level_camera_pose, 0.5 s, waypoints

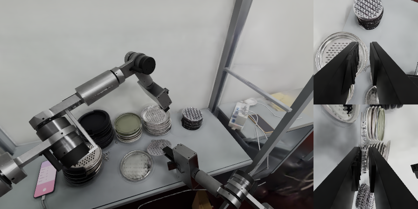R 43 567 391, -54 35 76, -18 -94 30, 10. L 35 440 544, 38 88 28, 58 1 -82, 16. Base. Camera 643, 0 62 79, 100 0 0
R511642348446535576482406530010 L509610386538588528558501418016 B500500500

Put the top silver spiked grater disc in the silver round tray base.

R485640333438537570476407528004 L509610386538588528558501418017 B500500501
